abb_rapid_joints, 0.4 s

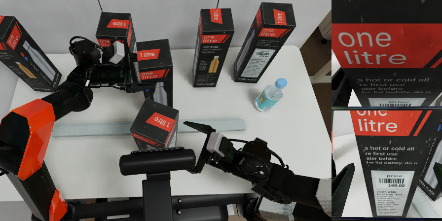R joints 59 69 -20 -48 8 -5, 161 -63 227, 41 91 -4, 91 -41 0, 94. L joints -27 109 -77 -25 -59 9, 364 13 248, 10 -99 -10, -99 -10 3, 89. Camera -2 -32 790, 41 1 -91, -2 -100 -2
T_ROB_R: MoveAbsJ [58.7,68.5,-20.5,-47.7,7.9,-4.7], vmax, fine, tool0;
T_ROB_R: g_MoveTo 93.8;
T_ROB_L: MoveAbsJ [-27.3,109.3,-77.4,-24.8,-58.7,8.5], vmax, fine, tool0;
T_ROB_L: g_MoveTo 89.3;

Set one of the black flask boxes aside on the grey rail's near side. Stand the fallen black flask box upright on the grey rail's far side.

T_ROB_R: g_MoveTo 94.2;
T_ROB_L: MoveAbsJ [-28.5,111.7,-77.5,-30.4,-61.4,7.2], vmax, fine, tool0;
T_ROB_L: g_MoveTo 74.3;
